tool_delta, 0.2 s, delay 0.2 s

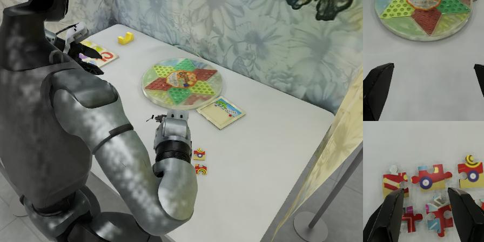R -10 549 450, 7 85 53, 99 1 -15, 43. L -242 452 707, 79 58 19, 25 -1 -97, 81. Camera 579, 0 70 72, 100 0 0

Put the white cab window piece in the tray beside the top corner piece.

R477481483509503485501 L500500500500500500501
